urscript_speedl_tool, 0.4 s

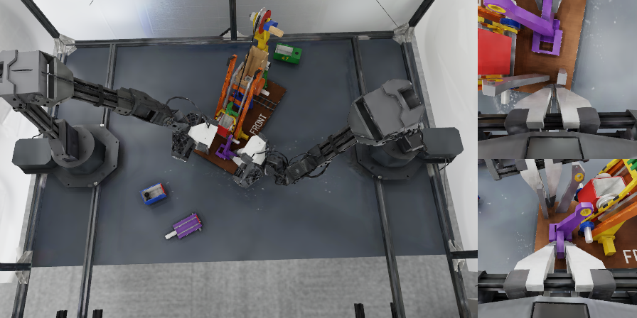R -26 934 304, -75 49 45, 52 2 85, 10. L -136 947 347, 34 94 -8, -38 6 -92, 1. Camera 968, -1 95 30, 100 1 0

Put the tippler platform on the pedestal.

speedl(in_tool([-0.005, 0.001, -0.016, 0.00, 0.00, 0.00]), a=5) # right
rq_move(255) # right
speedl(in_tool([0.003, -0.002, -0.006, 0.00, 0.00, 0.00]), a=5) # left
rq_move(250) # left
